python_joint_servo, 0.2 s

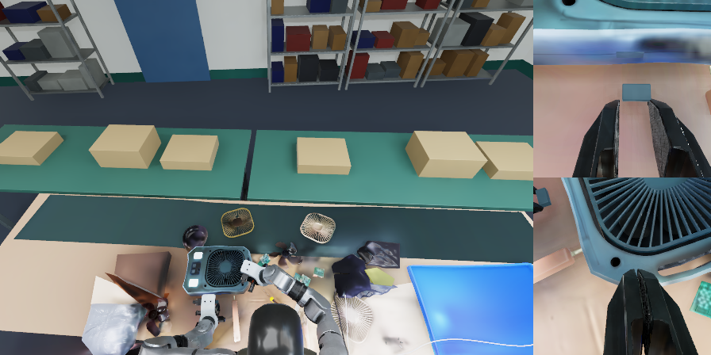R joints -67 -7 44 18 26 61 27, 303 113 83, 18 63 -76, 96 -29 -1, 0. L joints -25 92 -81 -29 -85 -23 33, 224 238 31, 71 2 -71, 5 -100 2, 19. Camera -61 10 1081, 67 3 -74, 2 -100 -2
right.servo_j([-1.176, -0.119, 0.760, 0.310, 0.448, 1.066, 0.480])
right.gripper.move(0.000)
left.servo_j([-0.432, 1.598, -1.412, -0.502, -1.487, -0.408, 0.583])
left.gripper.move(0.019)

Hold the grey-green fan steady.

right.servo_j([-1.195, -0.099, 0.764, 0.360, 0.435, 1.031, 0.483])
left.servo_j([-0.449, 1.592, -1.404, -0.478, -1.513, -0.387, 0.572])
left.gripper.move(0.000)
